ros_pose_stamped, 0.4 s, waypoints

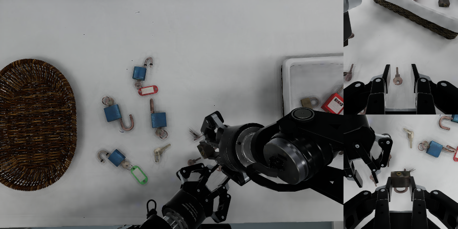R 312 -59 121, 0 30 -95, 87 46 15, 31. L 258 -93 43, 53 -63 -56, -76 -65 1, 33. Camera 311 5 703, 12 2 -99, 1 -100 -2
right_pose: {position: {x: 0.3120, y: -0.0592, z: 0.1211}, orientation: {x: -0.500, y: -0.852, z: -0.132, w: 0.077}}
right_gripper: {position: 0.0309}
left_pose: {position: {x: 0.2583, y: -0.0935, z: 0.0435}, orientation: {x: 0.803, y: -0.369, z: 0.424, w: 0.199}}
left_gripper: {position: 0.0332}

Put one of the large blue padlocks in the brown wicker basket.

right_pose: {position: {x: 0.3172, y: -0.1672, z: 0.1194}, orientation: {x: -0.576, y: -0.817, z: -0.029, w: -0.001}}
right_gripper: {position: 0.0000}
left_pose: {position: {x: 0.2894, y: -0.0503, z: 0.0985}, orientation: {x: 0.642, y: -0.611, z: 0.463, w: 0.019}}
left_gripper: {position: 0.0339}
